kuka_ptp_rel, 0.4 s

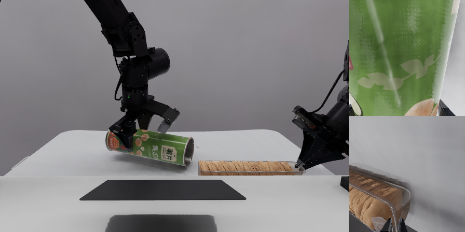R joints -19 98 31 -32 -36 -24, 189 -265 46, 2 60 -80, 0 -80 -60, 6. L joints -39 117 70 -30 -13 74, 331 75 53, 26 3 -97, -89 39 -22, 69. Camera -319 -10 267, 97 -1 -23, -1 -100 0

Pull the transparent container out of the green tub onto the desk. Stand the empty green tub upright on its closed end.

R: PTP_REL {A1 -0.95, A2 -0.83, A3 0.65, A4 -2.32, A5 0.05, A6 -1.19}
R: GRIP(58.4)
L: PTP_REL {A1 3.05, A2 -4.46, A3 -4.02, A4 2.67, A5 8.30, A6 0.75}
L: GRIP(58.2)
